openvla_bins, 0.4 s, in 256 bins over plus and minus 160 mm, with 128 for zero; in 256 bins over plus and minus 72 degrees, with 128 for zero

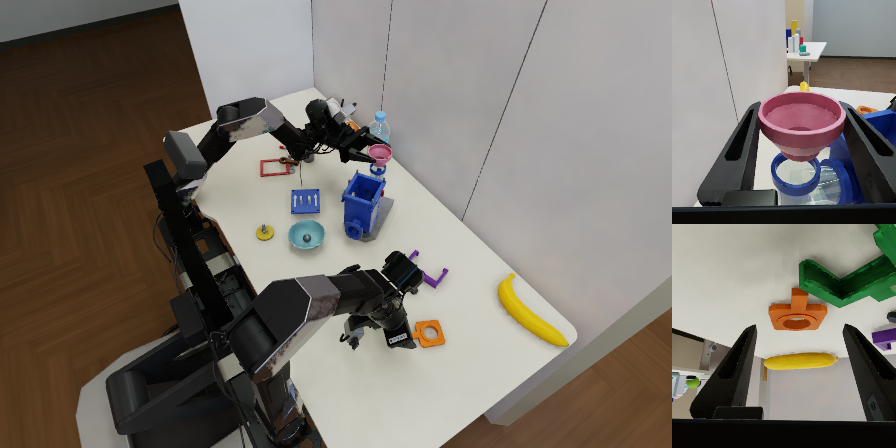R 151 221 831, 50 49 71, -16 -76 63, 70. L 104 -174 964, 76 38 -53, -64 60 -48, 59. Camera 831, 0 -64 -77

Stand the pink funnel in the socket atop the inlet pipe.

128 128 128 128 128 128 183 129 131 132 128 128 128 50
